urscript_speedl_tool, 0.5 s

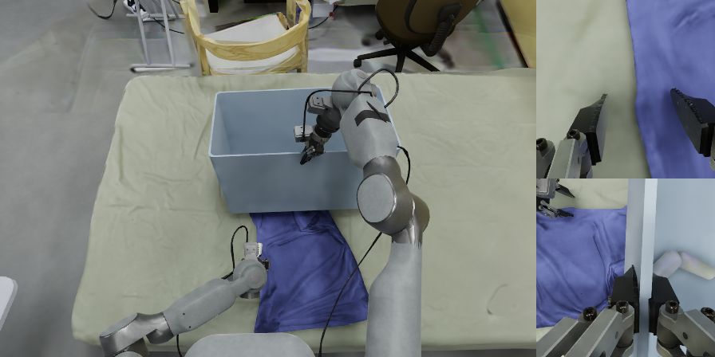R 85 986 589, -33 94 -11, -7 9 99, 8. L -71 1323 369, 1 93 37, 100 0 -2, 49. Camera 1352, -2 88 47, 100 2 0

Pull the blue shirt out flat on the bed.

speedl(in_tool([0.000, 0.000, 0.000, 0.00, 0.00, 0.00]), a=5) # right
rq_move(255) # right
speedl(in_tool([-0.008, 0.001, 0.021, 0.00, 0.00, 0.00]), a=5) # left
rq_move(131) # left
